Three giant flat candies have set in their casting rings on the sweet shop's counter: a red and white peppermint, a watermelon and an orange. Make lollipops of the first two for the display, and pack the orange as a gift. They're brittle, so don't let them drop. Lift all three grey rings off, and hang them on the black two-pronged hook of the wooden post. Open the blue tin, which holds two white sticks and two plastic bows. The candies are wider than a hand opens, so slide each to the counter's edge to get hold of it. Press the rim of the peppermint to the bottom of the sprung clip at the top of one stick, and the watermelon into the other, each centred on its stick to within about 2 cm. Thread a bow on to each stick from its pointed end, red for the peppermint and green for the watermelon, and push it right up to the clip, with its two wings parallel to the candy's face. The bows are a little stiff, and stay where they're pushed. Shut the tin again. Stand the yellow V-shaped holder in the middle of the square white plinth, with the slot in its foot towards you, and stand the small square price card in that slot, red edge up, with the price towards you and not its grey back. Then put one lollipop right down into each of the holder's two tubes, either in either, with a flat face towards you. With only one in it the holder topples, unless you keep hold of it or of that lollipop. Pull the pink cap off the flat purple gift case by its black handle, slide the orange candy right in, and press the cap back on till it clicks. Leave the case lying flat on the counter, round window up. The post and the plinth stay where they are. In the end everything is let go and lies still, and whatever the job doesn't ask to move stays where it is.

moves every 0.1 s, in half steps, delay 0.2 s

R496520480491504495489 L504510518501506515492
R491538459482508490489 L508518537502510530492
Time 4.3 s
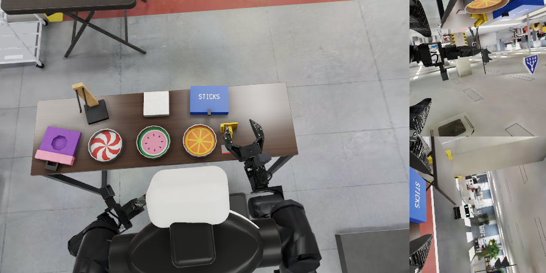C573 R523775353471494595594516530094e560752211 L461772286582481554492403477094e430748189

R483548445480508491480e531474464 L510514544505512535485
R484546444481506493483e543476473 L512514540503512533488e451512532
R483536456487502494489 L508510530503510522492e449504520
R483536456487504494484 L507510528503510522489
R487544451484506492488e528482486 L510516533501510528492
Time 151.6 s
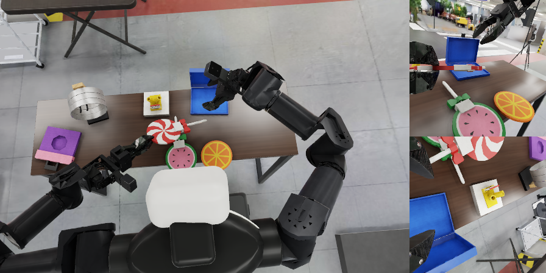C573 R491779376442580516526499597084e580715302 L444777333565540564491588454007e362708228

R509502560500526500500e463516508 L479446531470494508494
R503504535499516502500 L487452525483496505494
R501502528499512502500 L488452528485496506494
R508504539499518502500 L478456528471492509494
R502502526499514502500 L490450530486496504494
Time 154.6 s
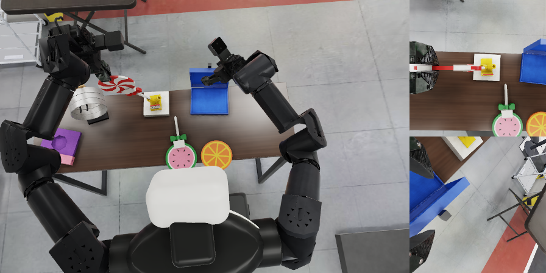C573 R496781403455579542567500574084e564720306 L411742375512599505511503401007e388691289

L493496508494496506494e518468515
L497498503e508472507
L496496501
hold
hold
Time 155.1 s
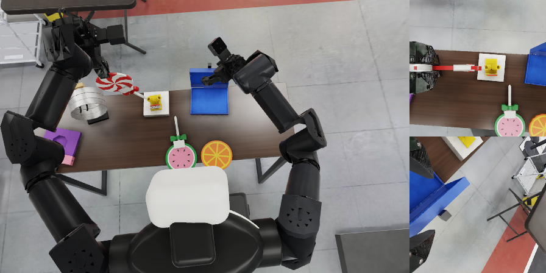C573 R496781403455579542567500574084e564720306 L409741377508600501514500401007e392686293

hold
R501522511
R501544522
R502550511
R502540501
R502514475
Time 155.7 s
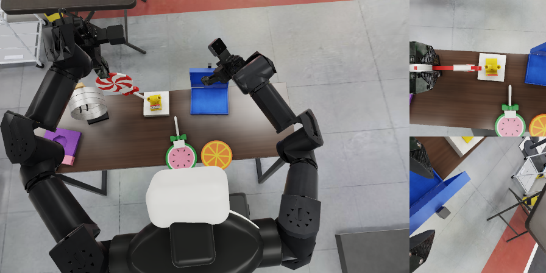C573 R496786406454578542568500574084e562721306 L409741377508600501514499401007e392686293

R501498454
R501494437
R500496428
R498498440
R501506443
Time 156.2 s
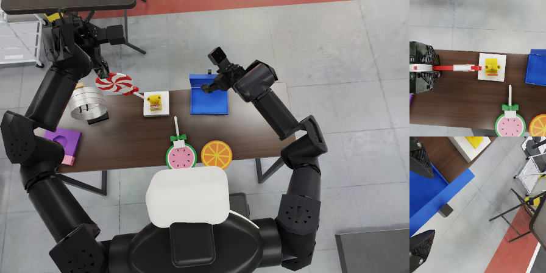C573 R496788397455579542568500573084e566725302 L409741377508600501514499401007e392686293

R503512436
R507516437
R508526439498498499486
R512534441500500500486
R509532455500500500488
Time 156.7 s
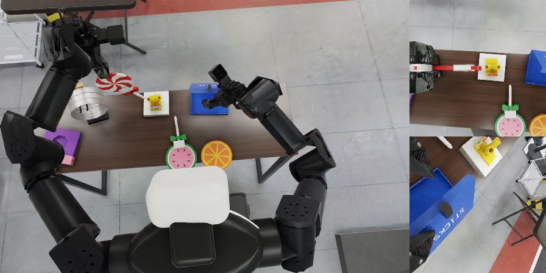C573 R497790382455579542568500574083e574733293 L409741377508600501514499401007e392686293

R506536464498498499484
R507534473500500500488
R510538472500500500491
R507524479
R508518490501500498488
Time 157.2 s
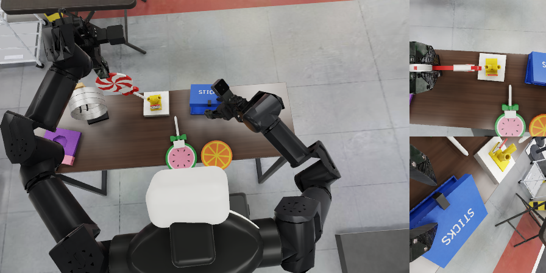C573 R499798372454578542568500574063e578737285 L409741377508600501514499401007e392686293

R505520493501498498489
R506524489498498499492
R507522492
R506516494
R506516494
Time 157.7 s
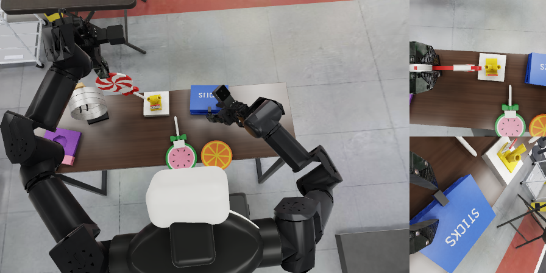C573 R500803370454579542567500574052e580739282 L409741377508600501514499401007e392686293

R506518496
R504520495
R504516495
R505510498
R505506498
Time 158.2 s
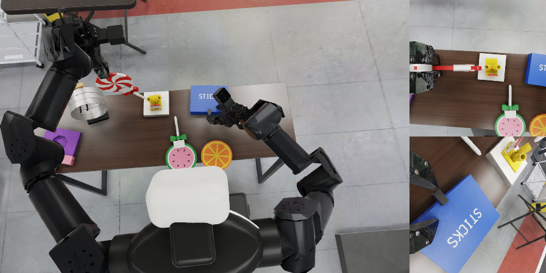C573 R500806369454578541567501574051e580739281 L409741377508600501514499401007e392686293

R503506497
R503506497
R505506498
R503506497
R503506497
R503506497
R498480487501506498500
R494454475503510499500
R462456468505516504491
R442476467509524505491
R436496459504520506492
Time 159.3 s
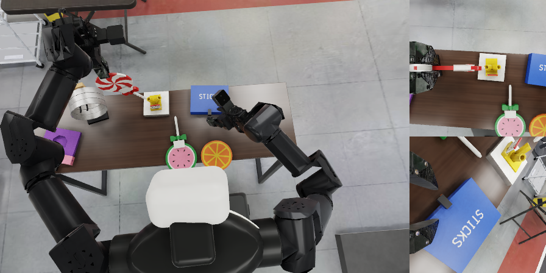C573 R500802366458579545572498570050e578742277 L409741377508600501514499401007e392686293

R440502460504520506490
R442504467509526505492
R439510462506522506494
R439512462506520506491e454524450
R436512465508524507493e457518453
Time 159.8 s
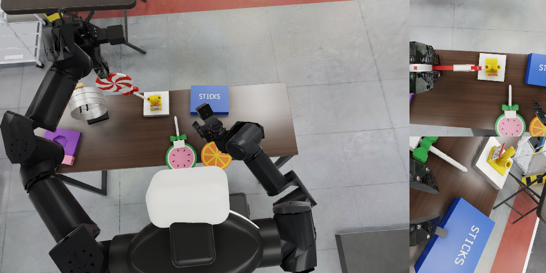C573 R486802358468574559585496552038e562754264 L409741377508600501514499401007e392686293

R437516461506520506495
R447514465506518506500
R458510475509518505500
R460510475506514506500e484502486
R467508478502512505500e496500501
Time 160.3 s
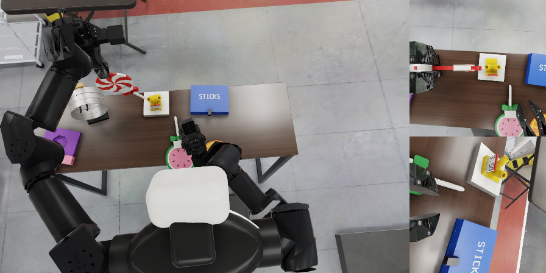C573 R474805352477568569593496535031e551759253 L409741377508600501514499401007e392686293

R486502493504506501500
R485498495506506502500
R485498495505510504500
R481502489502510505500e500498513
R484500492505508504500e507498522
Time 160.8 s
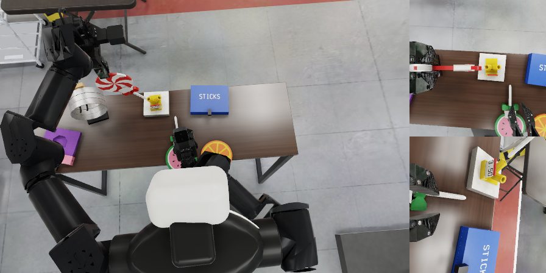C573 R468806348483564575597498524031e548759250 L409741377508600501514499401007e392686293

R488498498508506501500
R485498495506508502500
R486500493503508503500
R491500495e504498518
Re513498524
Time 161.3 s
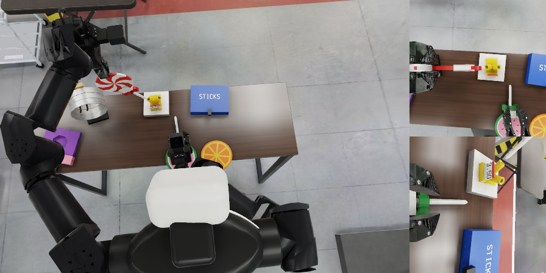C573 R465807346488560579599499516031e547759251 L409741377508600501514499401007e392686293

R499494508
R498494506
R499496502
R499496502
R499496502
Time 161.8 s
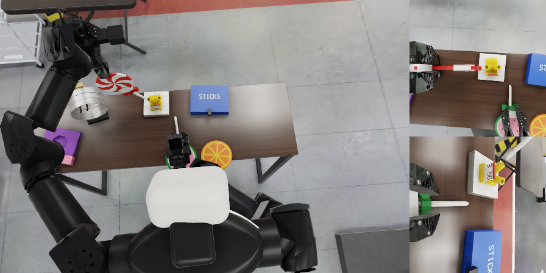C573 R464807345488560579599500515031e547759253 L409741377508600501514499401007e392686293

R499496502
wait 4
R499504508
R497508514
R497512516
R496512518e507494536
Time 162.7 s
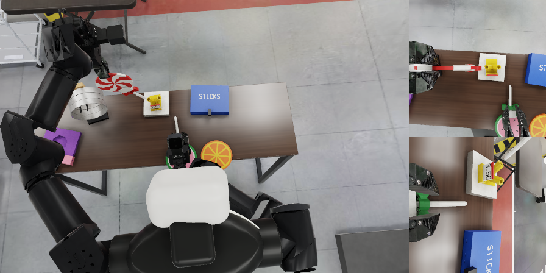C573 R464807346488560579599500515031e547759254 L409741377508600501514499401007e392686293

R499510516e512492540
R500508519
R497510514
R498512512
R496508511e503492527
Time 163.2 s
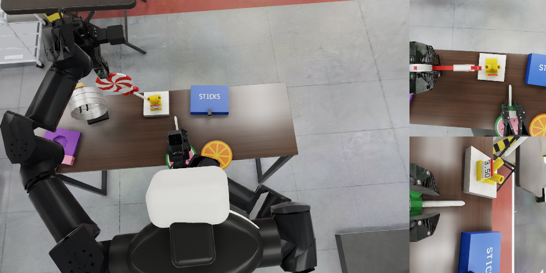C573 R463810350488560579599500515031e548757260 L409741377508600501514499401007e392686293

R497508514e506492532
R499508516
R498510512
R498508506498498499469
R497502501500498500469e503496510
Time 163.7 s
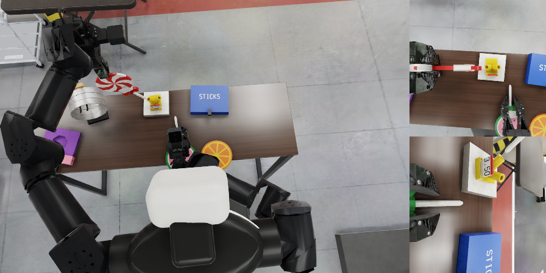C573 R463812353488560579599500515031e548756264 L409741377508600501514499401007e392686293

R499500502500500500477
R500500500500500500491
R500500500500500500491
R500500500500500500491
hold
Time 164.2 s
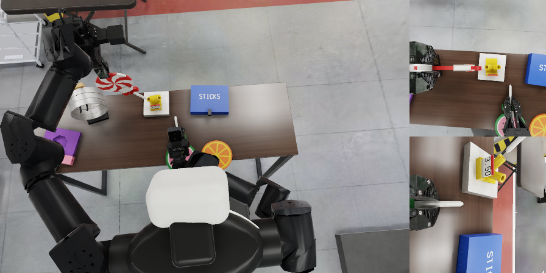C573 R463812354488560579599500515010e548756266 L409741377508600501514499401007e392686293

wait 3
R500474500
R500448500
R498442506505490491491
R497454508508482482491
R497468508510476476491e525478551
R494470506513474475491e523474555
R498470512514472473491
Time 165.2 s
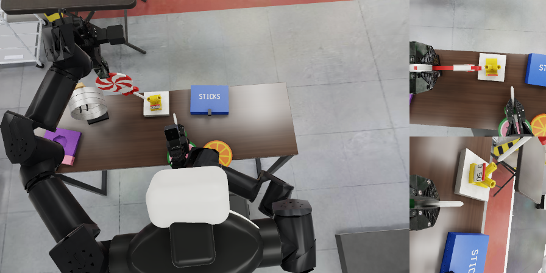C573 R463804353487560579597492521010e550754269 L409741377508600501514499401007e392686293

R494472511512472472491
R495472513512472472491
R494472513514472473491
R495474513514472473491
R495476513512472472491
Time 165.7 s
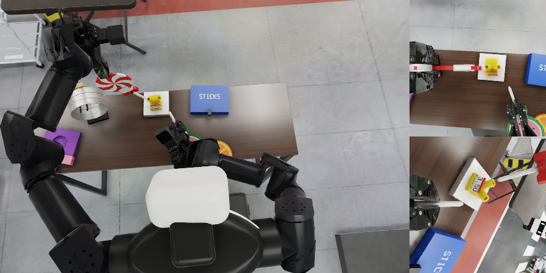C573 R462798355481556581584467542010e554748281 L409741377508600501514499401007e392686293

R494474517512474472491
R493474519514474473491
R494476517514472473491
R496478518512472472491
R495478520512474472491
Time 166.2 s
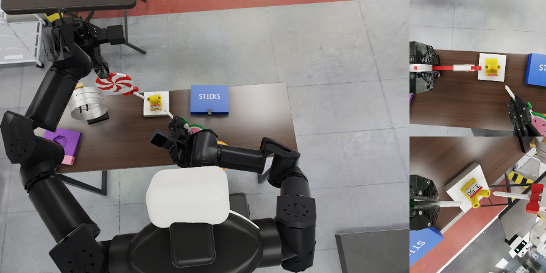C573 R461793358474553581558442557010e555739293 L409741377508600501514499401007e392686293

R495478521514474473491
R493480521514472473491
R495480521514472473491
R496482524514472471491
R497484522512472470491
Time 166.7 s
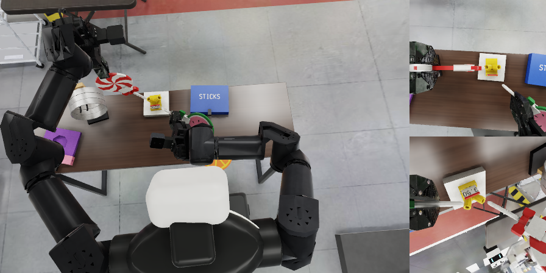C573 R459789362467553578526425561010e554727303 L409741377508600501514499401007e392686293

R494482523514474471491
R491482525514474473491
R492488523512472472491
R497486527514472471491
R496486528514472471491
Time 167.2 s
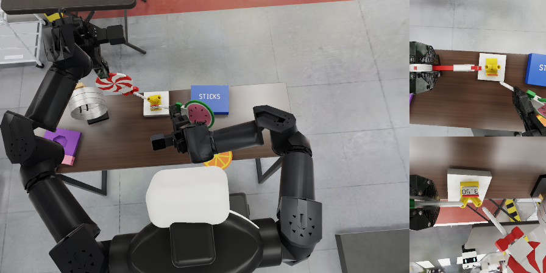C573 R458787366462554575492417556010e551712312 L409741377508600501514499401007e392686293

R495488528514474471491
R496490528514474471491e481448512
R495492526514472473491e482452509
R500496525512474472491
R498494529512474470491
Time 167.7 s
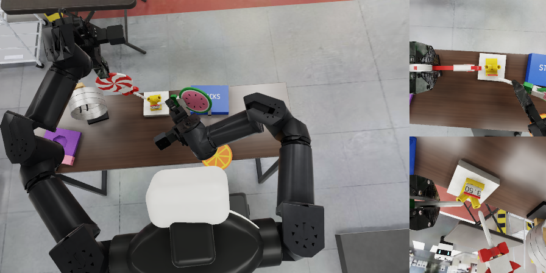C573 R456785372457557570458418540010e546697316 L409741377508600501514499401007e392686293

R496490530514474471491
R498492531514474471491e487468502
R498494529514474471491e494478500
R503498528512476472491
R499496527511476474491
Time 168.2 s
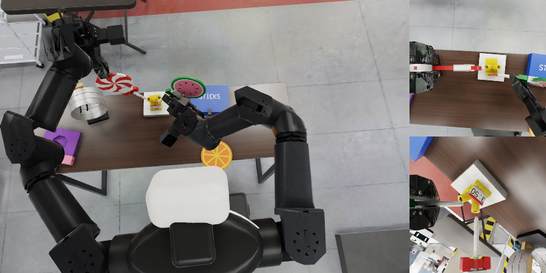C573 R454784377455561566431430518010e540686317 L409741377508600501514499401007e392686293

R497490527512480479491
R500492523510484482491e508498501
R500494519508484484491e516506501
R502498518505486485491
R498494518508484484491
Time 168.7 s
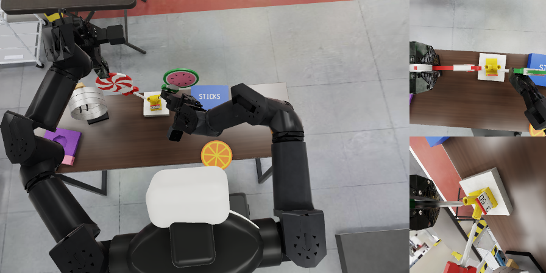C573 R453784382455564562417445497010e537681317 L409741377508600501514499401007e392686293

R499492516506490487491
R502494511504498495491e516512501
R501496504e522516503
hold
hold
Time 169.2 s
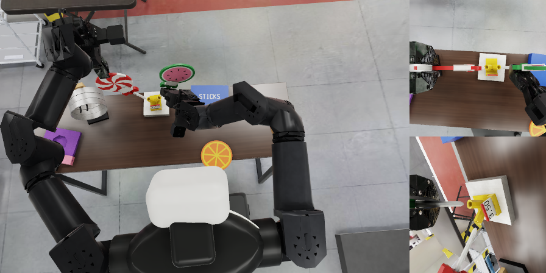C573 R453783384456566561412454487010e537680317 L409741377508600501514499401007e392686293

hold
hold
hold
hold
hold
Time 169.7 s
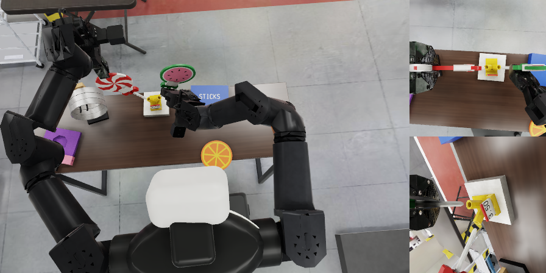C573 R453783384456566561412453488010e538682317 L409741377508600501514499401007e392686293

R497504501 L501502503
R493508502500502500491 L502506505501502498494
R490510499 L504506506
R489512496e515536501 L506510502e503486503
R492514497e521542501 L509512503e503484503
R497516497 L502508501
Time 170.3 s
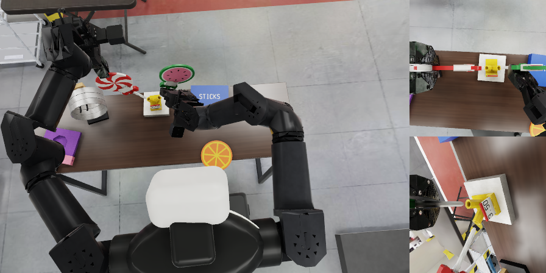C573 R451784385457566562412454488010e538683317 L410742377509600501513500401007e392686293

R493512495 L504510501
R492510497 L508512501
R491512497e510532497 L511514499
R491514497e513538498 L511516499e504488501
R495518496 L511516499e504486501
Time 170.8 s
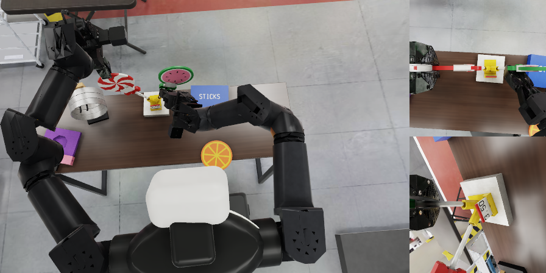C573 R450787385457566562412454488010e539689317 L410744378508600501514500401007e392684293

R493516495 L506512500
R492514497 L508512501
R492510497e506528496 L506510500
R493510495e510532495 L509512499
R495514496 L511516499
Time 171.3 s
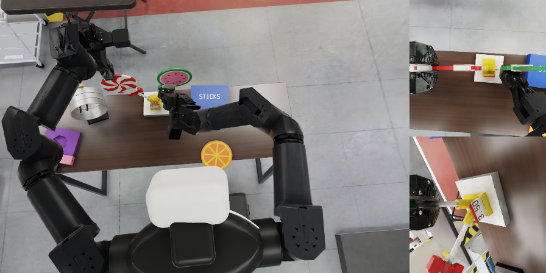C573 R449790385457566562412453489010e540695317 L412747378509600501513500401007e393683293

R493516495 L511518499
R492512497 L509514499e505490504
R492512497 L509514499e505488504
R491512497e503530492 L506510500
R493510495e507530492 L506508500
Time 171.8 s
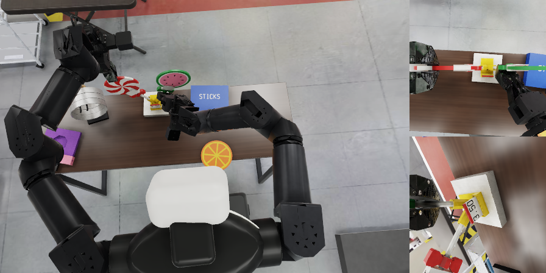C573 R448792384457566562412453489010e541700316 L414750378509600501513500401007e393683294

R499508496 L504504499
R501500498 L503502499
L503502499
L503502499
L503502499
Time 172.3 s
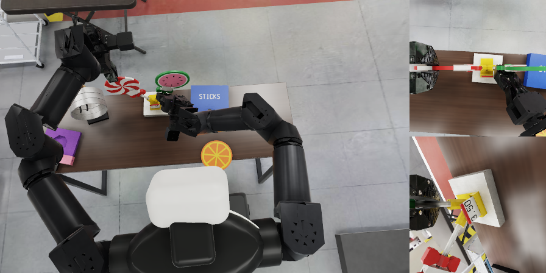C573 R447793384457566562412453489010e541703315 L414751378508600501513500401007e394682294

L503502499
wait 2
R501500498500500500521 L503500499500500500524
R501500498500500500521 L503500499500500500524
R500500500500500500518 L503500499500500500520
R499500502500502500509 L500500500500500500509
R499500502
R498502499
hold
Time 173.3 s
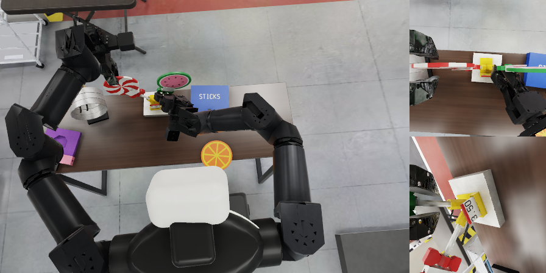C573 R447793384457566562412453489029e542703315 L414751378509600501513500401029e394682294

hold
R510490478 L497476501
R517478457 L494450500
R524478443495494513500 L471460486508492501505
R527484440493492525500e592516490 L450488468514484503505
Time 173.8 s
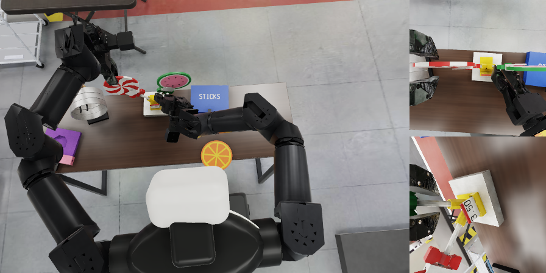C573 R448792381458566562412453490029e544703315 L414748378509600500513499401029e393682293

R526494460494496517500e570520488 L455500470510488501500
R520504456492496518500 L467510474510490501506
R521498452493492525500 L461524467515484501505
R534508457492494523500 L456530463511484499500
R531508454492494523507 L458530462509484499507
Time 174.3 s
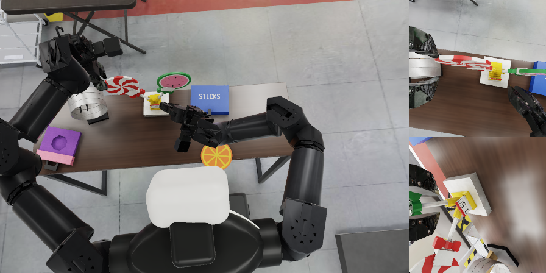C573 R453788370443560557423438487029e561705313 L405747371506599511524509403036e381681284

R530506451491494525507 L458532462511482499506
R530510455490494522505 L457532464509484499500
R530510457492494523500 L461532465507484498507
R534508457493494525500 L458534462509480499505
R534512457490496522500 L460532463507482498500
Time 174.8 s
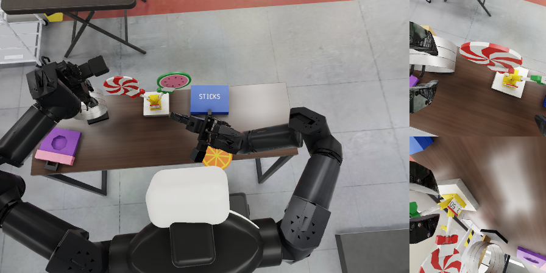C573 R460789359428549549439422488035e576709307 L393755362504598521539518410044e370686270

R534514457490496522505 L460532463505482498507
R531508454491494525505 L456534463506478496506
R533514461493494521500 L459532465504480495500
R533514465493496519500 L457532464501482496507
R534512463493496521500 L456534463501480496505
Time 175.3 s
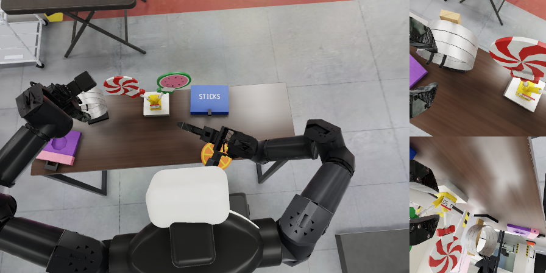C573 R468791348416534542459409490038e586713299 L382764353502596527555522420052e364690259

R529514466492496518500 L457534464499480497500
R527514471493496514500 L459534465497480497506
R524510474495496513500e514518477 L456536463498478495506
R522512478496498511500e511516481 L453532465497478497505
R520508479495498513500 L455532465494480498507
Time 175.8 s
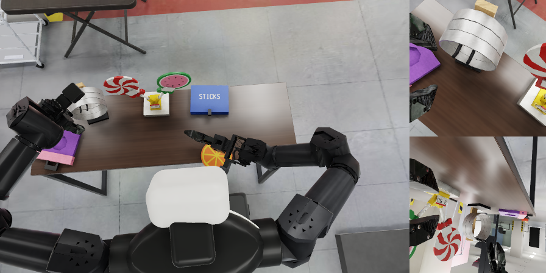C573 R474792339409521536476403494039e590716294 L372773344500596527569519430059e361692251

R518506479495496513500 L453534465495480496505
R518510479497498509500 L453532465494480498500
R516510484497498508500 L453532465492480497500
R512506485495498509500 L455536465491480497500
R510506491495498507500 L452532467490482499500
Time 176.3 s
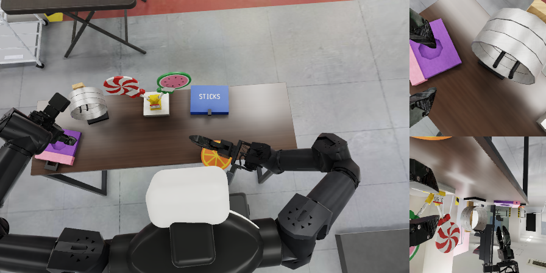C573 R478793334406511534487401496039e592719291 L361782335499598522581514443066e360693247

R506504487497498508500 L456534463490482499500
R508504490497498508500 L456538462488482498500
R508506488497498508500 L456536462488484498500
R508504490497498508500 L457534464487484500500
R506506487497498508500 L452538462485482501500
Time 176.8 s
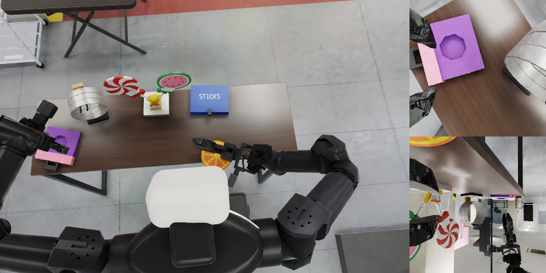C573 R480793332405504532495400498039e591721290 L350791326498599513589507456066e361695247

R506506489497498508500 L459534465485484499500
R505506491 L462528468487486500500
R503504497 L467524474487486502500e510524520
L472522478489488502500e512522521
L484518486492492499500
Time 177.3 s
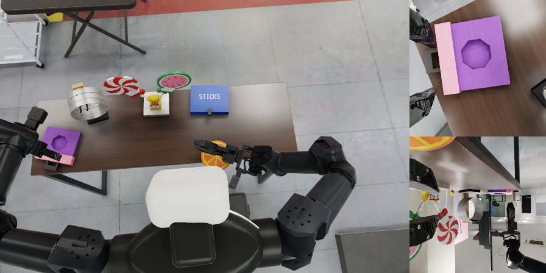C573 R481793330405500530500400500039e590723290 L340798317498600500595502468066e362698251

L482512485491492501500
L484508492493492502500
L487506494493494502500
L486506493493494502500
L489506494494494500500
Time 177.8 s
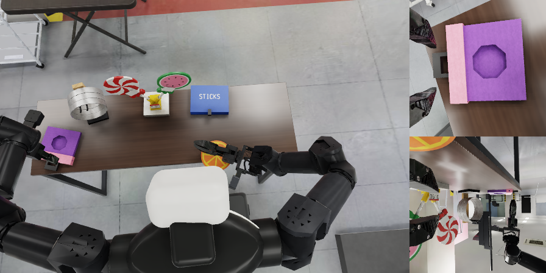C573 R481793330405500530500400500039e590723290 L335802313498600492597500476066e365701256

L487506494494494500500
L487504494495496502500
L492502497
hold
L497498501
